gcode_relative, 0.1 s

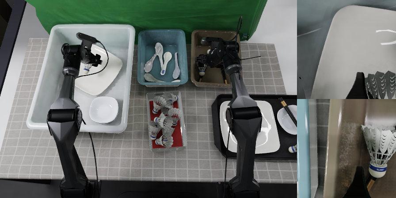R 542 -215 88, 27 18 -95, 4 -98 -17, 54. L 566 316 105, 45 3 -89, -29 -94 -17, 61. Camera -16 -5 1016, 38 5 -92, 2 -100 -4

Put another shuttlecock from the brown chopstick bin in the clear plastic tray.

T1 G91 G1 X0.0 Y0.0 Z0.0 A0.0 B0.0 C0.0 S54.9
T2 G91 G1 X0.0 Y0.0 Z0.0 A0.0 B0.0 C0.0 S58.2
